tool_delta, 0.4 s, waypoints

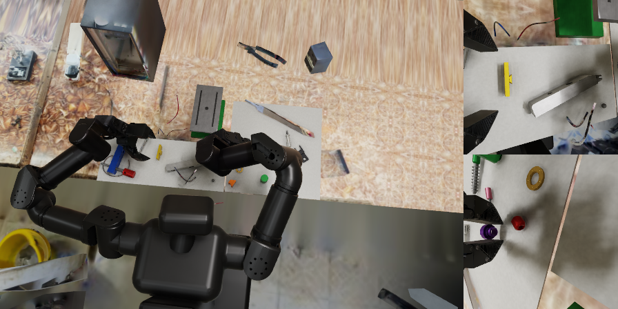R 85 1417 432, 56 82 13, -21 -1 98, 23. L -321 1379 424, 42 90 -8, -20 0 -98, 82. Camera 1445, 0 96 28, 100 0 0

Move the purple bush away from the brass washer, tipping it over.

R502500503501490499477 L500500500500500500501
